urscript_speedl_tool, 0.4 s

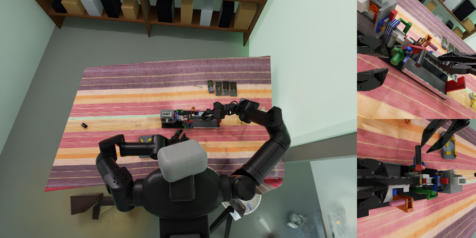R 157 1185 380, -70 71 1, 1 1 100, 16. L 14 1194 269, 36 67 65, 54 42 -73, 21. Camera 1286, -1 96 30, 100 2 0

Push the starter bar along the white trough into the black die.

speedl(in_tool([0.012, 0.000, 0.012, 0.00, 0.00, 0.00]), a=5) # right
rq_move(255) # right
speedl(in_tool([0.000, 0.000, 0.000, 0.00, 0.00, 0.00]), a=5) # left
rq_move(193) # left
